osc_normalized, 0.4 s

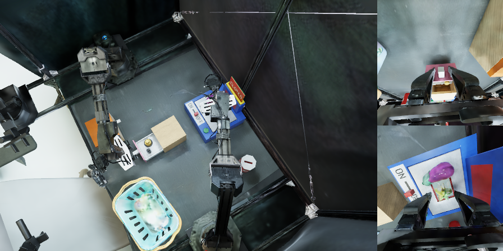R 288 -3 94, 8 16 -98, 96 -29 4, 58. L -129 12 68, 22 0 -98, -2 100 0, 35. Camera -33 -301 1193, 15 26 -95, 86 -50 0

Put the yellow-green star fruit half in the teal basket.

[0.001, 0.002, 0.000, 0.000, 0.000, 0.000, -0.27, 0.000, 0.000, 0.000, 0.000, 0.000, 0.000, -0.18]
